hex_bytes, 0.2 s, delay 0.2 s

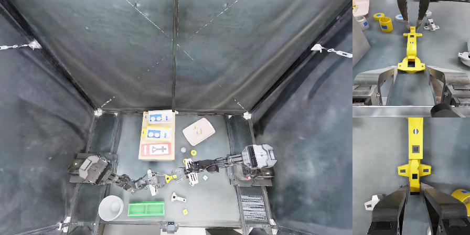R 90 1113 133, -36 93 -8, -25 -1 97, 14. L -42 1117 100, 82 52 23, 27 1 -96, 49. Camera 1135, 2 90 44, 100 -3 0

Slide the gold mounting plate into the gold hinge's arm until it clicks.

7E77FA80580780380AFFF800800800800800800E40
